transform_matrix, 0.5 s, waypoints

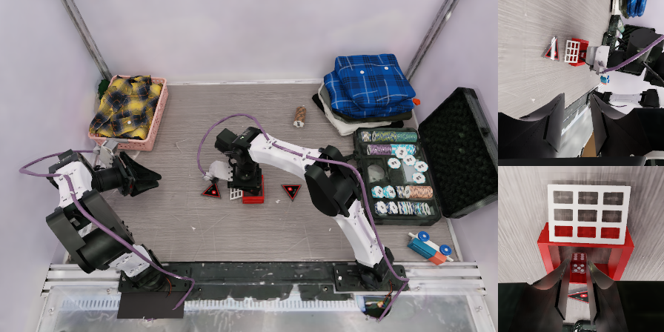R 271 22 30, -6 11 -99, 100 2 -6, 18. L 244 304 159, 53 -71 -46, 18 -44 88, 33. Camera -179 21 955, 50 2 -87, 0 -100 -2
right matrix: -0.011 0.998 -0.064 0.271 0.994 0.018 0.109 0.022 0.110 -0.062 -0.992 0.030; gripper: 0.018
left matrix: 0.829 0.184 0.528 0.244 0.550 -0.436 -0.712 0.304 0.099 0.881 -0.463 0.159; gripper: 0.033

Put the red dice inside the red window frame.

right matrix: -0.008 1.000 -0.021 0.277 0.993 0.010 0.120 0.028 0.121 -0.020 -0.993 0.026; gripper: 0.003
left matrix: 0.830 0.184 0.527 0.244 0.550 -0.435 -0.713 0.304 0.098 0.881 -0.463 0.159; gripper: 0.034
